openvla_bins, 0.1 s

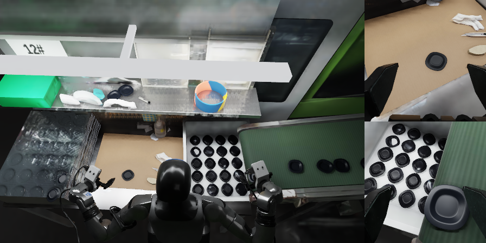R 290 223 941, -22 -22 95, 94 -30 15, 82. L -358 253 1037, 41 -24 88, 87 39 -30, 82. Camera 1167, 1 -56 -83

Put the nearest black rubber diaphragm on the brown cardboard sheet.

131 130 128 126 131 128 255 128 128 128 128 128 128 255
